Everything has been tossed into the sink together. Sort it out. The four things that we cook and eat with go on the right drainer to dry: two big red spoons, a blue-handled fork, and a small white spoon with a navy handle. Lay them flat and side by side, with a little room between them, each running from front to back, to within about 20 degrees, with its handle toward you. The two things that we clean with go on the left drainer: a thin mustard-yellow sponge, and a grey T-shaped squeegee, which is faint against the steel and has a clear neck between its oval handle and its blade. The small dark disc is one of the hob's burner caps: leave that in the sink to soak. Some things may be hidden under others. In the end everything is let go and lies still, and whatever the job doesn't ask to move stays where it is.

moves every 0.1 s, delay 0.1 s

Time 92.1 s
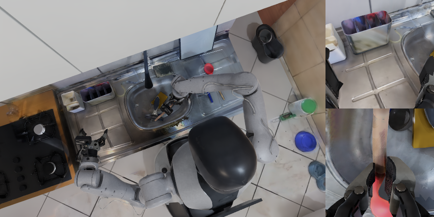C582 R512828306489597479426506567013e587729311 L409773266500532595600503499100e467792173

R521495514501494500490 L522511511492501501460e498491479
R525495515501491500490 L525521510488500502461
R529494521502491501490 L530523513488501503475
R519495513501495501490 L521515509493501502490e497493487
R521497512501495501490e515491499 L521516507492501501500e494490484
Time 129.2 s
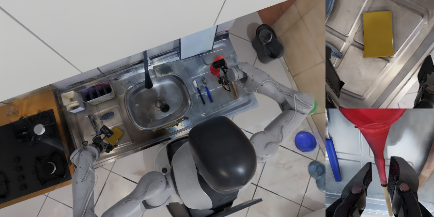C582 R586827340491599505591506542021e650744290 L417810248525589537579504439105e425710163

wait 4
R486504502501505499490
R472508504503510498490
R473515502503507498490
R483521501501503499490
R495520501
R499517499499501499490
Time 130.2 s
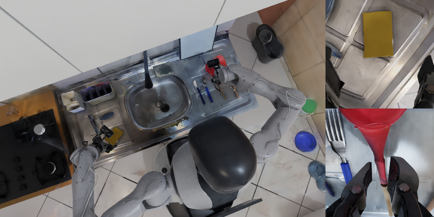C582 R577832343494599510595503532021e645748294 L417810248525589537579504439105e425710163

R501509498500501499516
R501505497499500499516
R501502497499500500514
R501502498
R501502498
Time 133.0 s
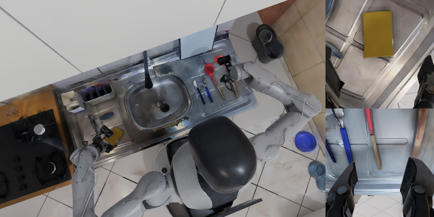C582 R587808338495599510595502531061e654739287 L417810248525589537579504439105e425710163

done
